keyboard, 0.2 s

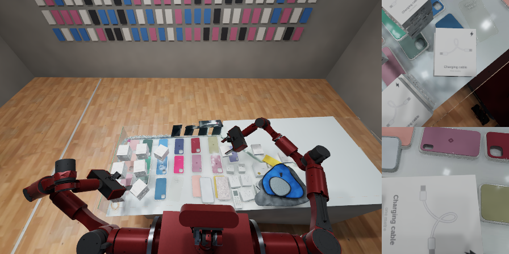R 221 968 634, -63 77 -9, -13 1 99, 92. L -355 810 328, 30 86 41, 80 0 -60, 91. Camera 1017, -1 76 65, 100 2 0

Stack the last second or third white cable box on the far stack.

R> d16 s5 q1 x1
